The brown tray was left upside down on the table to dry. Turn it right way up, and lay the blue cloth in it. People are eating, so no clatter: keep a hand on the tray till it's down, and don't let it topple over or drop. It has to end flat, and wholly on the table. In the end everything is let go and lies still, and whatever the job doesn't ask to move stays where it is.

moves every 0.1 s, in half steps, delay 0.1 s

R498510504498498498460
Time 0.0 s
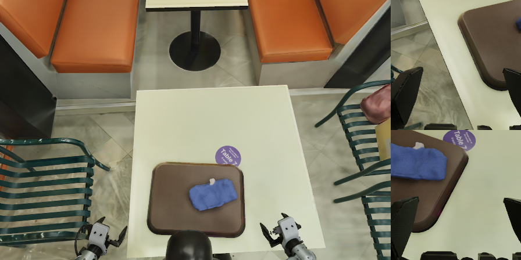C565 R571744277469560574593503537082e572740214 L434746274530557577593500464082e436746213

R495522508498494498460
R495530512496492496460
R495532514496492496460e501494490
R495532514496492494463e503488490
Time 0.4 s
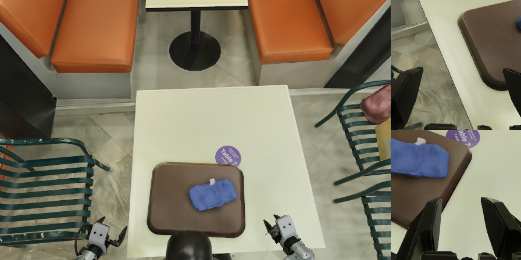C565 R571749279468562571592502540020e571741214 L434746274530557577593500464082e436746213

R489530513496488498480
R489528515498490498500
R491530513496490496500
R491530513496490496500
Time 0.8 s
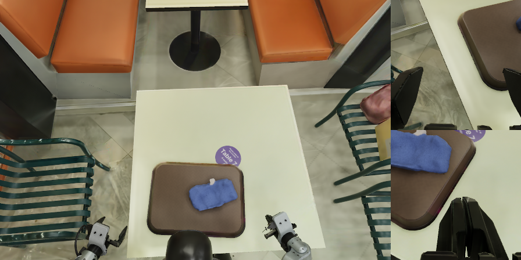C565 R569753280464564568589503545000e572740213 L434746274530557577593500464082e436746213

R495530514496492494500
R495530514496492494500
R495530514496492494500
R495530514498490494500
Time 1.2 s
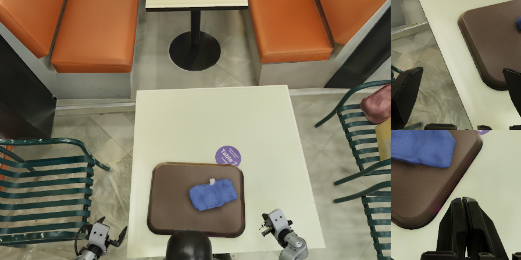C565 R568759282462567564587503549000e572740214 L434746274530557577593500464082e436746213

R495528514498490494500
R495528514498492494500
R493528514496492494500
R493528514498492496500
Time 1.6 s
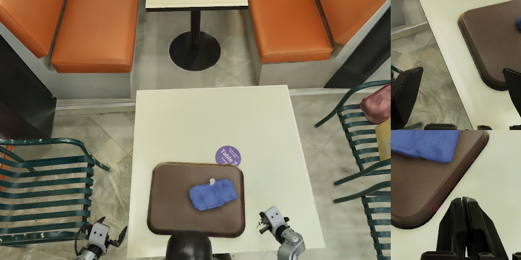C565 R567765284461570560585502553000e572741216 L434746274530557577593500464082e436746213

R495528514498490496500
R495528514498490494500
R495528514498490494500
R495526514498492494500
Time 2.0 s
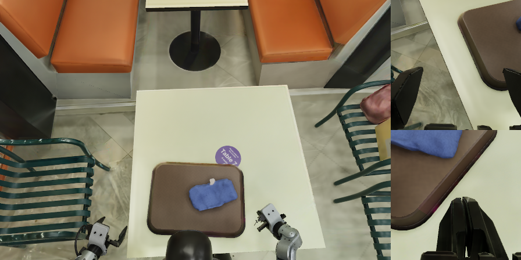C565 R566770286459572556582502557000e573741218 L434746274530557577593500464082e436746213

R497516512498494496500
R497514510498494496500
R497514510500494496500
R497514510500494496500
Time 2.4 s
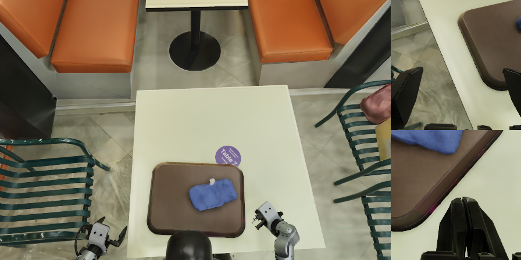C565 R565775288458574552580503560000e573742221 L434746274530557577593500464082e436746213

R497512512500494496500
R497510510
R499510510
R499508510502496498500
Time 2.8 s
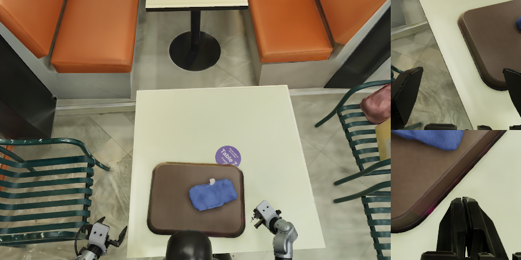C565 R564777289458575550578503562000e573742222 L434746274530557577593500464082e436746213

R497506510
R497504510502496498500
R499502510502496496500
R499504508
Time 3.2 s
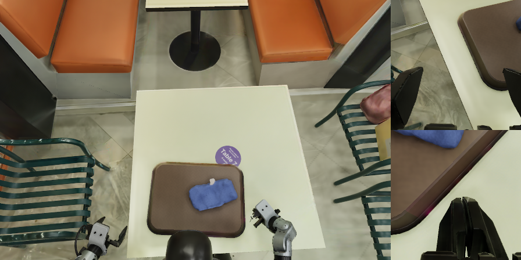C565 R564779290457576549577503563000e573743223 L434746274530557577593500464082e436746213

R499502508502496498500
R499502510
R497502510502496498500
R499502508
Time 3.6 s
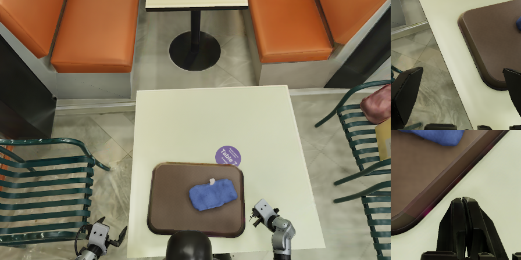C565 R564781290457576548576502564000e573743224 L434746274530557577593500464082e436746213

R499502508
R499500510502496498500
R497500510
R497502510
